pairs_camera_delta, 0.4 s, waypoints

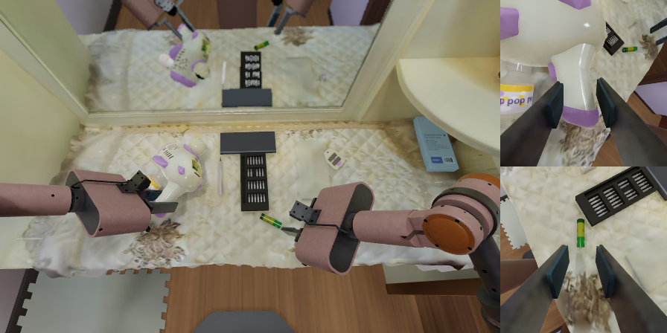R 86 115 535, -43 17 89, 47 -80 38, 30. L -172 71 537, 58 12 81, 68 48 -55, 33. Camera 591, -1 -43 -90

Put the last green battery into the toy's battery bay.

R: position x=-20 y=+10 z=+39 rotation rx=+0.6 ry=-0.1 rz=-0.4 grip=+1 | L: position x=+0 y=+0 z=+0 rotation rx=+0.0 ry=-0.1 rz=+0.0 grip=-11
